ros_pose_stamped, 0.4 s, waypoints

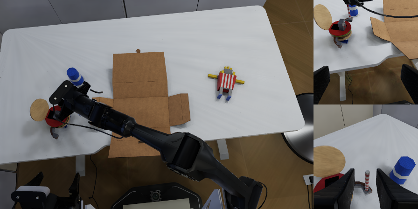R 362 280 138, 54 70 -47, 80 -60 1, 30. L 91 264 160, 81 -7 -58, -10 -100 -2, 100. Camera 31 -22 854, 36 -2 -93, -7 -100 -1
right_pose: {position: {x: 0.3619, y: 0.2798, z: 0.1378}, orientation: {x: -0.767, y: -0.382, z: -0.462, w: 0.227}}
right_gripper: {position: 0.0301}
left_pose: {position: {x: 0.0913, y: 0.2637, z: 0.1605}, orientation: {x: 0.887, y: -0.048, z: 0.459, w: 0.015}}
left_gripper: {position: 0.0998}

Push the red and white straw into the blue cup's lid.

right_pose: {position: {x: 0.3711, y: 0.2904, z: 0.1220}, orientation: {x: -0.773, y: -0.386, z: -0.453, w: 0.222}}
right_gripper: {position: 0.0296}
